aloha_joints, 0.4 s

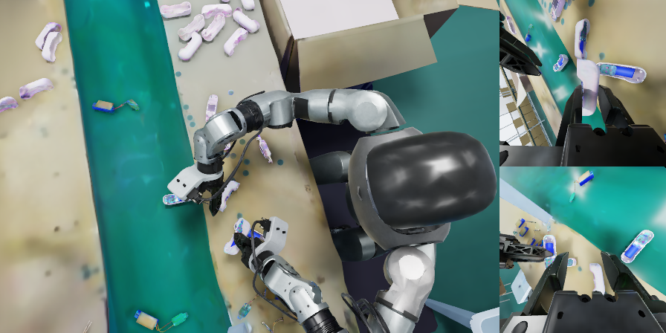R joints -72 -30 17 19 37 80 40, 353 -41 121, 23 66 -71, 61 -67 -42, 48. L joints -90 70 -95 -29 -10 21 -21, 285 44 92, 39 -51 -77, -64 45 -63, 21. Camera 266 48 864, -3 -21 -98, -99 16 0
[-1.572, 1.228, -1.660, -0.514, -0.170, 0.374, -0.371, 0.26, -1.265, -0.532, 0.297, 0.340, 0.652, 1.395, 0.701, 0.59]

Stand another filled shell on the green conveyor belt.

[-1.522, 1.201, -1.597, -0.463, -0.221, 0.408, -0.213, 0.00, -1.404, -0.583, 0.505, 0.557, 0.646, 1.253, 1.052, 0.61]
